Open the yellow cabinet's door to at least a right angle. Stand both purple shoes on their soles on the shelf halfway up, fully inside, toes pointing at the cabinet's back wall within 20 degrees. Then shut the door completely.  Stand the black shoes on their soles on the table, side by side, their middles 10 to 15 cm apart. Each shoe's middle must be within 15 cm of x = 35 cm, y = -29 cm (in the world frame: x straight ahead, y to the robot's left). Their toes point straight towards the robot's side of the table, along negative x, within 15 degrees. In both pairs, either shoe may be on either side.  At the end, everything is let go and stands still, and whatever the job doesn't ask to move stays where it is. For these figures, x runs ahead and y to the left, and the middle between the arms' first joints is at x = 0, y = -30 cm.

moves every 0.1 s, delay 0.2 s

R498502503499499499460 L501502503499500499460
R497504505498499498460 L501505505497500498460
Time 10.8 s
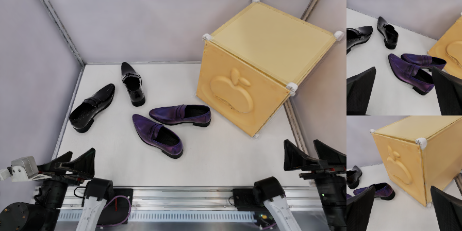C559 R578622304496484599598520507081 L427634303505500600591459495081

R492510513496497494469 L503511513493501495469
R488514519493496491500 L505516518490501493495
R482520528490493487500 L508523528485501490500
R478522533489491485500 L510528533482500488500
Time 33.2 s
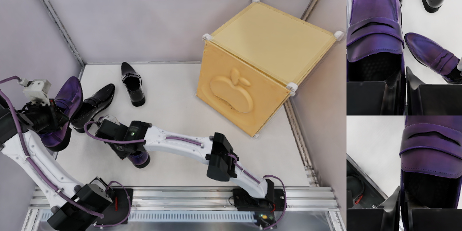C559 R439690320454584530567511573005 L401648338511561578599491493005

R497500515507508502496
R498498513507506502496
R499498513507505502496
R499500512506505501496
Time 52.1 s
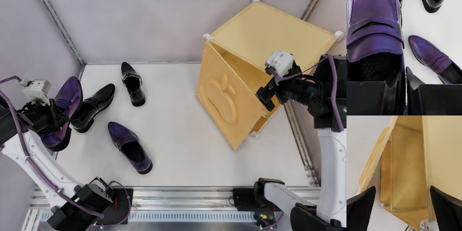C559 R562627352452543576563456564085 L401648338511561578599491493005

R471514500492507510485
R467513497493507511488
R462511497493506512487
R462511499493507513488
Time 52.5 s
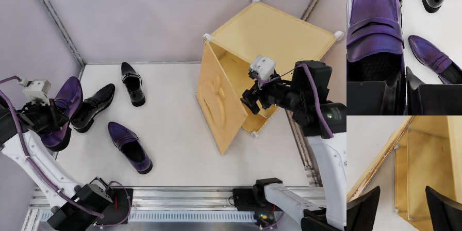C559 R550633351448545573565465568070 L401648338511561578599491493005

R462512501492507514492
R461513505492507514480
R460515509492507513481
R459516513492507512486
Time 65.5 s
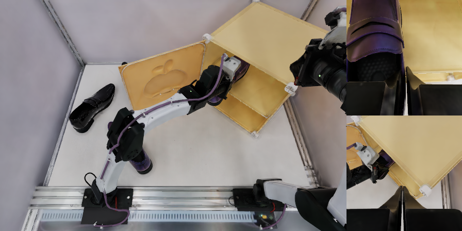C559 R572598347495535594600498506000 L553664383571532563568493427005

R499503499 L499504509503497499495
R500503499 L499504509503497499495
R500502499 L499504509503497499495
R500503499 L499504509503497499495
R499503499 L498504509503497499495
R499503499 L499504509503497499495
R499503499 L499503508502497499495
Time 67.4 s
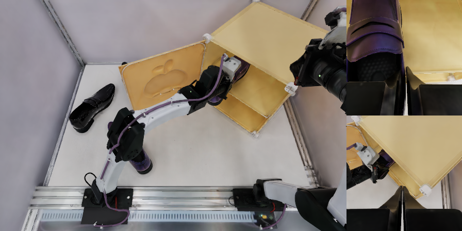C559 R572598347495535594600498506000 L554661384572526565568493427026

R500503499 L495523500496498506500
R500502499 L494529498494498508500
R500503499 L494528497494499509500
R499503499 L493527496494499508500
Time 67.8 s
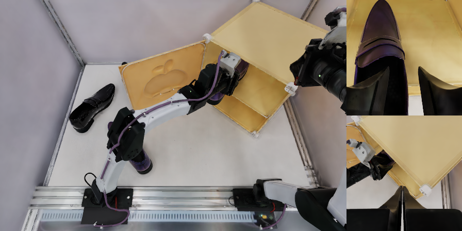C559 R572598347495535594600498506000 L555658386572520567569493428044

R499503499 L490536492490499512500
R499503499 L486544489486499515500
R500503499 L482531486486499515500
R500503499 L479517484487499515500
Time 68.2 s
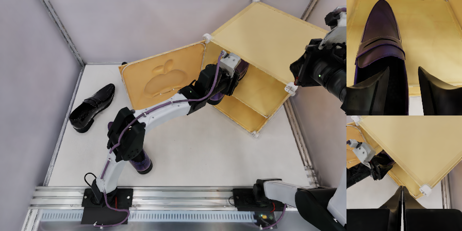C559 R572598347495535594600498506000 L555658386572520567569493428044

R500503499 L475498482488499514500
R499502499 L473477481490500511500
R499503499 L465466476493500509500
R500503499 L458461471495500507500
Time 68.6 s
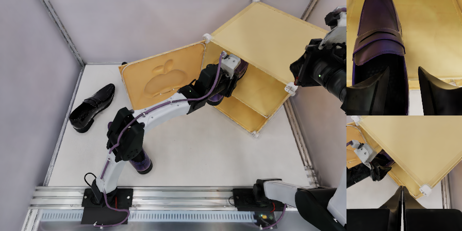C559 R572598347495535594600498506000 L553660385570528565569494428044

R500502499 L451464467497501506500
R500503499 L448473465498501505500
R499503499 L454487469497502506500
R500503499 L457501469497502507500
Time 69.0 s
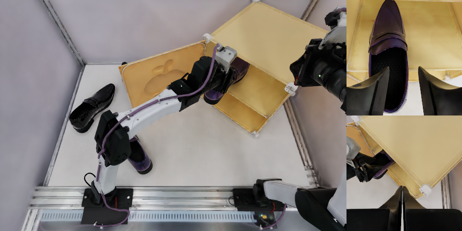C559 R572598347495535594600498506000 L542646379570526566570495428044

R500502499 L458508468497503507500
R500502499 L459513466497503507500
R499502499 L460514467497503506540
R499502499 L462515469498502504540
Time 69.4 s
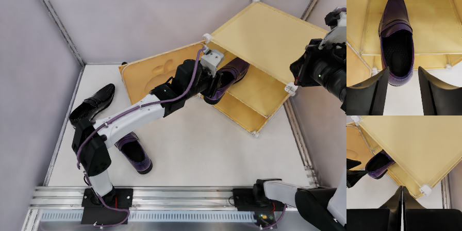C559 R572598347495535594600498506000 L530647372569529566569498428044

R499502499 L469517474498502504531
R500502499 L475525477497502504500
R500502499 L481526481497502503500
R500502499 L485524484497502503500
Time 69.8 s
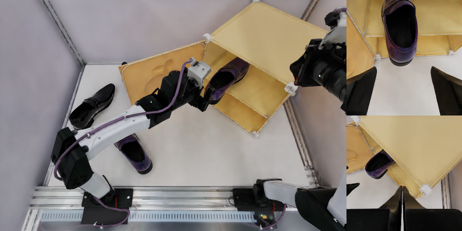C559 R572598347495535594600498506000 L522651366569529566569499428085

R500502499 L487520486497502503500
R499502499 L490513488498502502500
R500502499 L494493494502500499500
R499502499 L497476500506499495500
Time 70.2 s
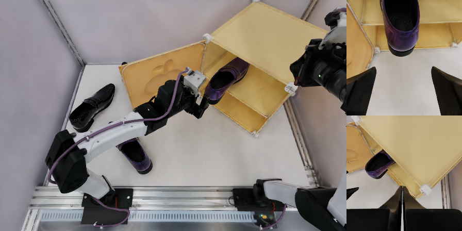C559 R572598347495535593600498506000 L519658364570530565569499427085

R500502499 L497475501506499496500
R500502499 L496481499503499497500
R500502499 L494489496
R500502499 L493493495
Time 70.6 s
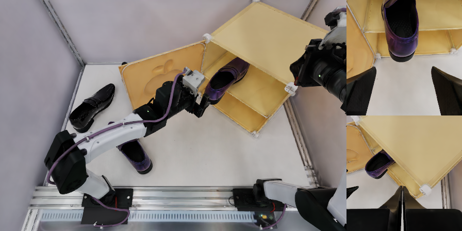C559 R572598347495535593600498506000 L520654365571522567568500427085

R499502499 L493496495
R500502499 L492497494498499503500
R500502499 L492497494498499503500
R500502499 L492497494498499503500
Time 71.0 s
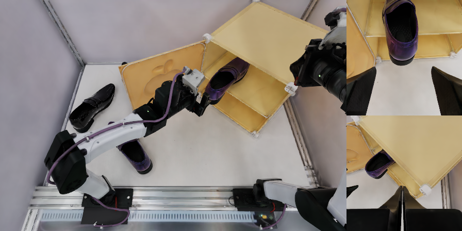C559 R572598347495535593600498506000 L521653365571521567568500427085

R499502499 L493497494498499503500
R500502499 L493497494498499502500
R500502499 L493498494497499503500
R500502499 L494502495497500503500
R499502499 L495504495496500503500
R500502499 L495504495496500504500
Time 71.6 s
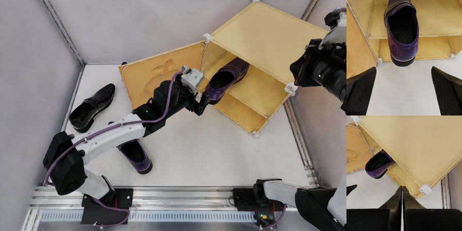C559 R572598347495535593600498506000 L520651365571519568569501428085

R500502499 L495504495496500503500
R500502499 L495504495496500503500
R500502499 L495504495496500503500
R500502499 L495504495496500504500
R500502499 L495504495496500504500
R500502499 L496504495497500504500
R500502499 L496503495497500503500
R500502499 L496503495497500503500
R500502499 L496503495497500503500
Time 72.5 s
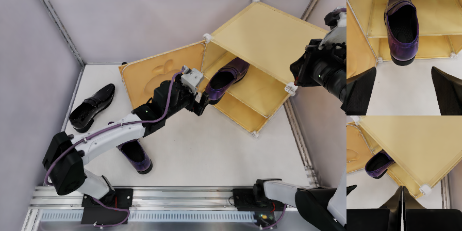C559 R572598347495535593600498506000 L520651365571520568569501428085

R500502499 L496503495497500503500
L496504496497500503500
R500502499 L496504496497500503500
R500502500 L497504496497500503500
L497504496497500503500
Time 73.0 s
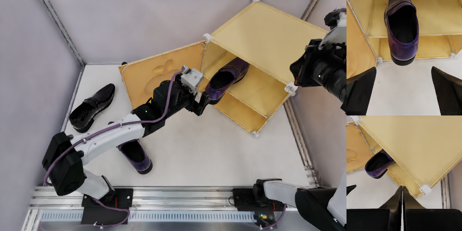C559 R572598347495535593600498506000 L519651365571520568569501428085

L497505497497500503500
L498504497497500503500
L498503497497500502500
L498503497497500502500
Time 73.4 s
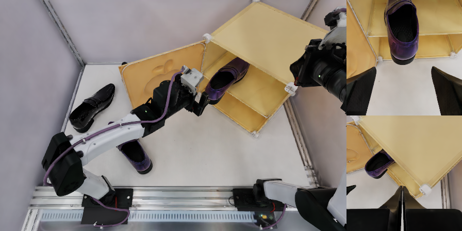C559 R572598347495535593600497506000 L519651365571521568569501428085

L498503497498500502500
L498503497498500502500
L498503497498500502500
L498503497498500502500
L498503497498500502500
L498502497498500502500
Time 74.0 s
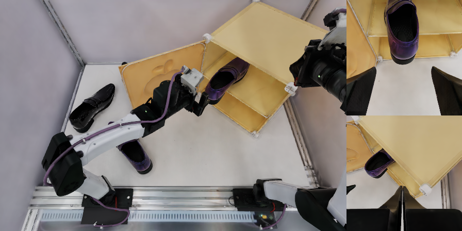C559 R572598347495536593600497506000 L519652365571521568569501428085

L498502498
hold
hold
hold
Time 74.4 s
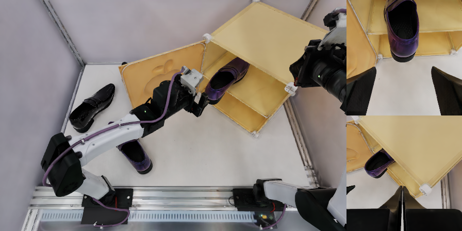C559 R572598347495536593600497506000 L518652364570523567569501428085

hold
L501498501
L501498501
hold
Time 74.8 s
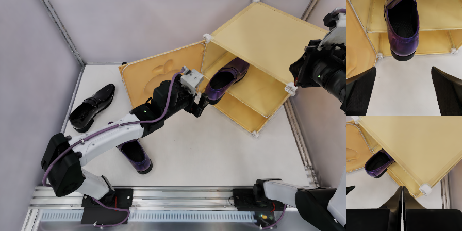C559 R572598347495536593600497506000 L518652364570524567569501428085

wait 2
L504505503
L507510506501500499500
L512523511
L516536515501499499500
L521549519501499499500
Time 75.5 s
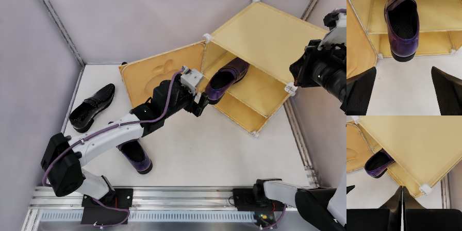C559 R572598347495536593600497506000 L520652365570521568569501428085

L522557519
L516547515
L518533518502499498500
L522520522503499496500
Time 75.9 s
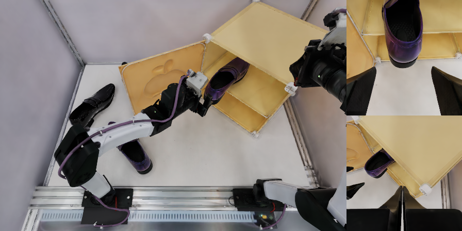C559 R572598347495536593600497506000 L525664370570522568570501428085

L526517525503500496500
L528515527502500497500
L523510522
L518507518501501499500
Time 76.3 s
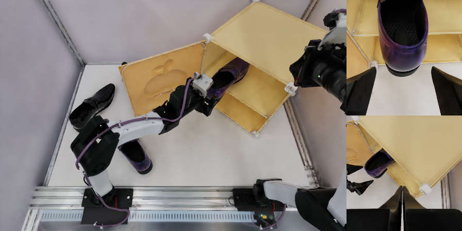C559 R572598347495536593600497506000 L532670376570521569570501429085

L512507513
L509509510
L505514506499500501460
L503516505498500502460
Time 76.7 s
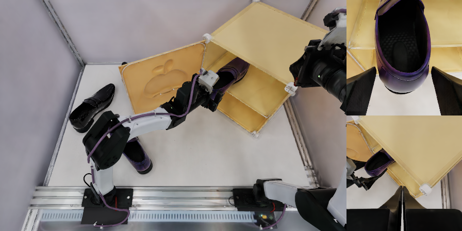C559 R572598347495536593600497506000 L536668380570517569570501429085

L502516503498500502460
L502516503498501502460
L502516503498501502460
L502495503502501498490
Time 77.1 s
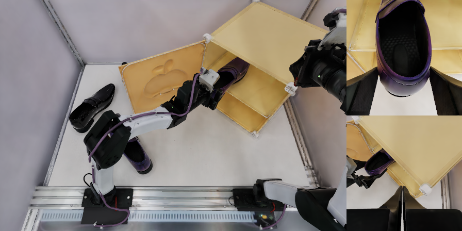C559 R572598347495536593600497506000 L536668381570517569570501429077

L502475503505501494490
L500463501506500493490
L498452499507500493490
L498441500508501491490
L499430500510501489490
L508429508513501486490
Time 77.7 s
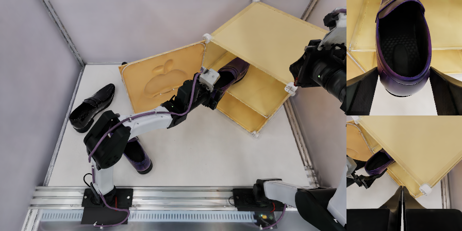C559 R572598347495536593600497506000 L536667380570519569570501429077

L516430517516501483490
L524437525518501481490
L530450531519501480490
L533468534518501481490
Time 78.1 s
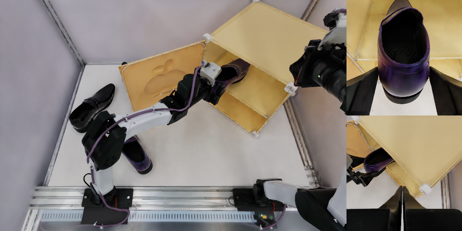C559 R572598347495536593600497506000 L539656383570512570571500429077

L533474534519502481490
L530473531519502482490
L528472529519502483490
L524474525517502484490
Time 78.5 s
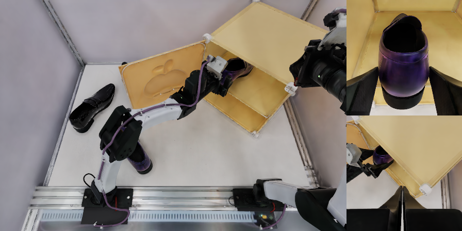C559 R572598347495536593600497506000 L550659395571499571571499429076

L522476523516502485490
L515482516513502489490
L510487511510502491490
L506490506508502494490
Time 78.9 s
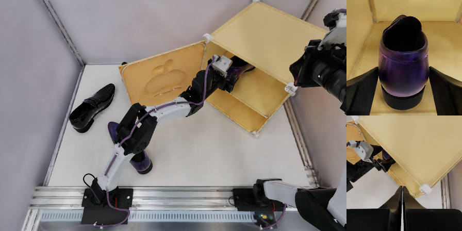C559 R572598347495536593600497506000 L556662402570492571571499429076

L505494505507502495490
L505498504506502496490
L505501504505502497490
L504503504504502498490
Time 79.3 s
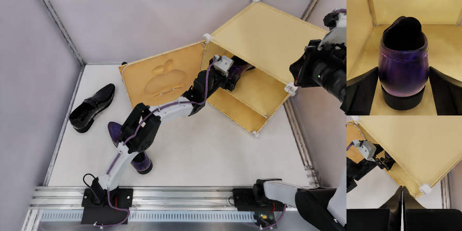C559 R572598347495536593600497506000 L557662403570490570571499429076

L505506504504502499490
L504507504503502499490
L505509504503502499490
L505511505503502499490
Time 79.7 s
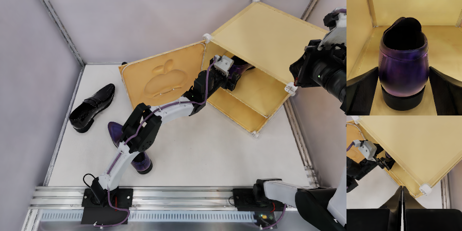C559 R572598347495536593600497506000 L558662403570489570571499429076

L505511505503502499514
L504510504502502500510
L503510503502502500510
L502511502
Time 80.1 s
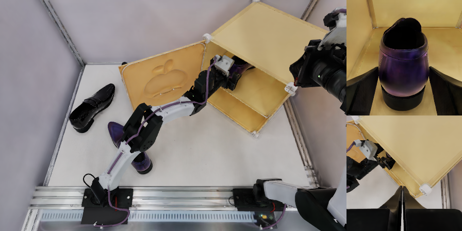C559 R572598347495536593600497506000 L559661404570487570571499429085

L503513502
L502513502
L503513501
L503514501
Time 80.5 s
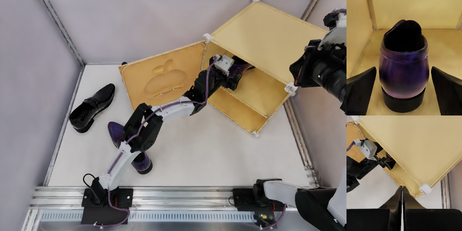C559 R572598347495536593600497506000 L559661404570486570571499429085

L503514501
L503514502
L503514501
L503514501
L503514501
L502514502
L503514501
L502514501
L502512501
L501511501
L501511501
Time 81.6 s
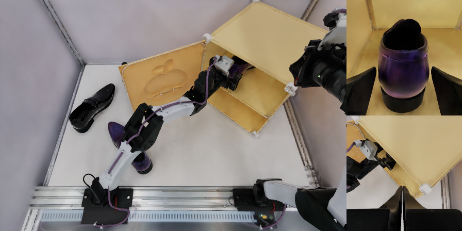C559 R572598347495536593600497506000 L559661404570486570570499429085

L501511501
L501512501
L501512502
L501512502
L501512502
L501512501
L501512501
L502512501
L501510501
L501509501
L501508501
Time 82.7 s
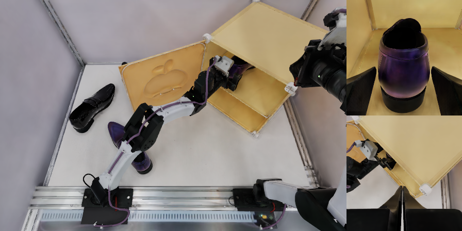C559 R572598347495536593600497506000 L559662404571486569570499428085

L501507500
L501507501
L497503496
L493499492
L485497485499500502500
L478494478498500503500
L471480470498500503500
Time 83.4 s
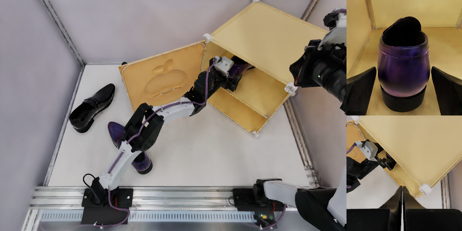C559 R572598347495536593600497506000 L558666404571489569570499428085

L466464466500499501500
L472464471
L470475471498497500460
L469491470494495502460
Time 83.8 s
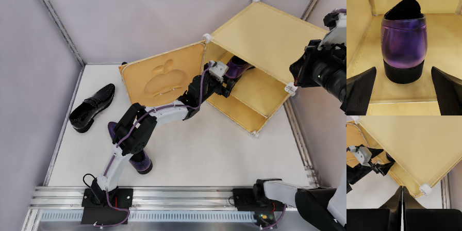C559 R572598347495536593600497506000 L549660395571493570570500428080

L471505472492494504470
L470504469490491502500
L469502466489489500500
L472505468489490500500
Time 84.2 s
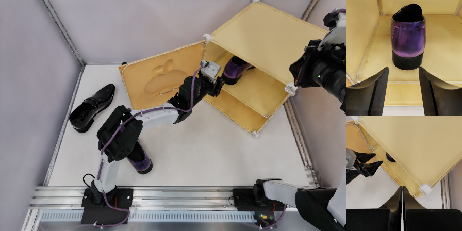C559 R572598347495536593600497506000 L541659390568497573573499432045

L468507469488487500500
L463509471488484500500
L464515473487484501500
L461517472486483501500
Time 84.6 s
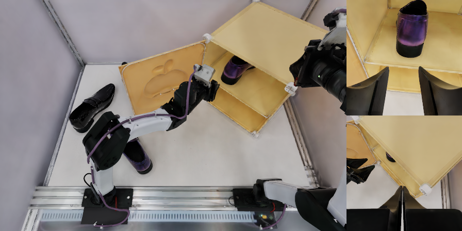C559 R572598347495536593600497506000 L532658382560502580580493441045

L459517472486482500500
L460520473486483501500
L458521472486483501500
L457522471485482501500
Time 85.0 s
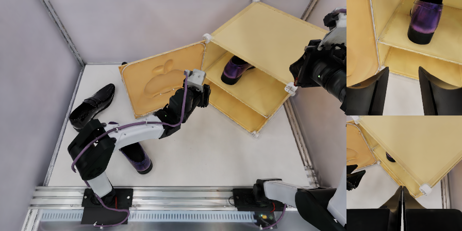C559 R572598347495536593600497506000 L521659374546511588589486456045

L458525472486483502500
L456525471485483502500
L453526470485482502500
L455528471485483503500
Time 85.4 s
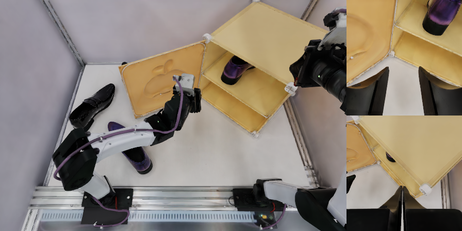C559 R572598347495536593600497506000 L511659368533519592594480471045

L453528470485482503500
L451529469485482503500
L452531470485482504500
L449528468485481504500
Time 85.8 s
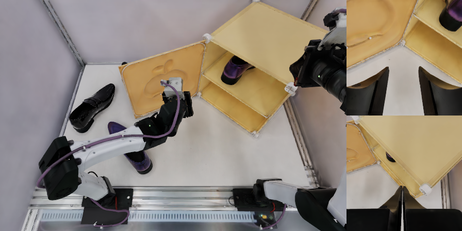C559 R572598347495536593600497506000 L502660362522528594596475485045

L448526468486480504500
L451523470487482504500
L449518470488481504500
L448514470489481503500
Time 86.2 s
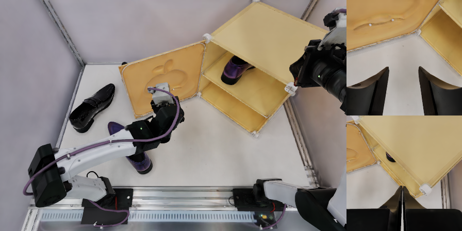C559 R572598347495536593600497506000 L491664355508539592596473503045

L451510472490482503500
L449509471491481503500
L447510470491481503500
L446512470491481504500
